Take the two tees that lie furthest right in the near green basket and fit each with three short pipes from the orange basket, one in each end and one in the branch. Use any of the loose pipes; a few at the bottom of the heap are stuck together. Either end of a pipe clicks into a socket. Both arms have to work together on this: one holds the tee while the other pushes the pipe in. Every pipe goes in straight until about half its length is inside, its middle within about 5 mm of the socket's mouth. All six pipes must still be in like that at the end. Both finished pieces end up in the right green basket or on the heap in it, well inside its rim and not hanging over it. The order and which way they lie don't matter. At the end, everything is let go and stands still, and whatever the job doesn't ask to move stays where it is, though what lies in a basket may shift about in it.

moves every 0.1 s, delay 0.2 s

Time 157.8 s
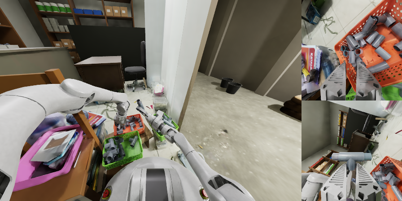C533 R471619402428492569518594530035e552607263 L420669394463590522588541478042e436532322 E500533

L504500503
L503500502
L502500501
hold
hold
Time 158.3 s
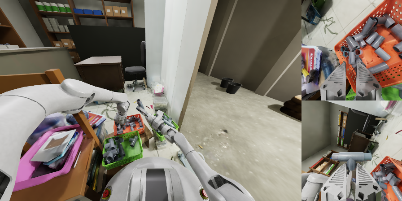C533 R471619402428491569518594530035e552607263 L420669395464590523589541478042e436532322 E500533

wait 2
L499502501499500497500
L498504502499501494500
L494504502499501493500
L491504501498501493500
L491503502498501494500
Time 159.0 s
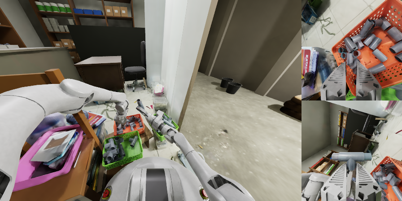C533 R471619402428491569518594530035e552607263 L422671396470593523591535477042e435532322 E500533

L491504500499500497500
L492505499499499499500
L493507499499500499500
L494507499
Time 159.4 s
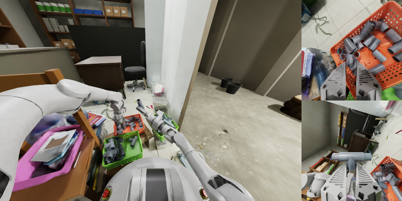C533 R471619402428491569518594530035e552607263 L421672397478595522593527476042e434532322 E500533

L495508498499500499500
L496507500
L495507500499500499500
L496507500499501498500
